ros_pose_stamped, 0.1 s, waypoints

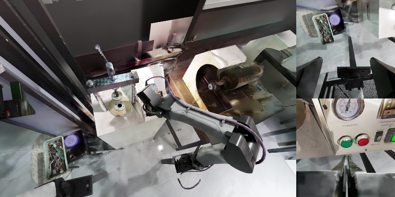R 290 -123 89, 50 0 -87, 2 -100 1, 0. L 270 356 311, 44 -1 -90, -1 -100 1, 87. Camera 52 -1 732, 43 -17 -89, -20 -98 10
right_pose: {position: {x: 0.2902, y: -0.1229, z: 0.0892}, orientation: {x: 0.966, y: 0.011, z: 0.258, w: 0.001}}
right_gripper: {position: 0.0000}
left_pose: {position: {x: 0.2703, y: 0.3562, z: 0.3108}, orientation: {x: 0.975, y: -0.002, z: 0.224, w: 0.005}}
left_gripper: {position: 0.0870}

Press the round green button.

right_pose: {position: {x: 0.2926, y: -0.1237, z: 0.0924}, orientation: {x: 0.963, y: 0.005, z: 0.268, w: -0.003}}
